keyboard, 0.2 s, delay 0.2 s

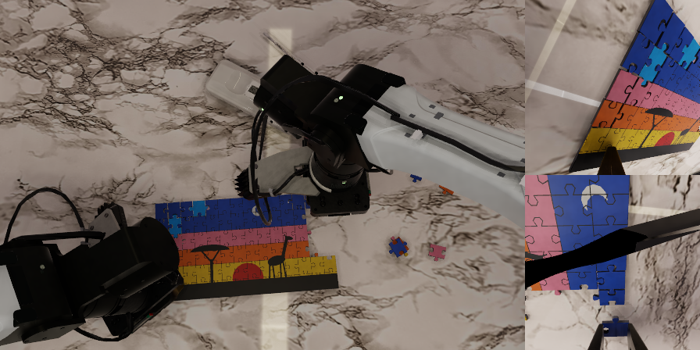R 97 832 259, 1 100 -1, -7 1 100, 19. L -89 843 147, 44 88 19, 72 -47 51, 0. Camera 859, 2 95 32, 100 -2 0

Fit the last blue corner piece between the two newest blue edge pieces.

R> x2
